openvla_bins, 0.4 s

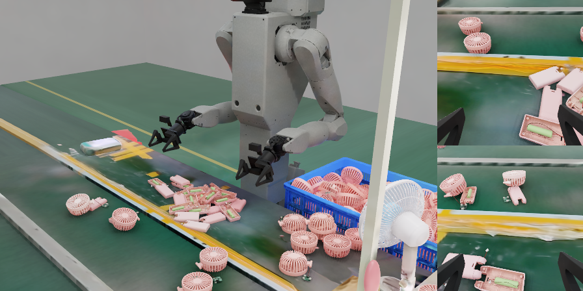R -265 6 2105, -62 59 -51, -74 -22 64, 89. L 107 128 1790, -60 61 -52, -75 -20 63, 89. Base. Head 21 62. Camera 895, 0 -94 -34

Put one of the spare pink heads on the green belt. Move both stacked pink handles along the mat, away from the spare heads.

135 133 127 136 110 119 205 143 132 121 136 129 123 253 128 128 128 128 128
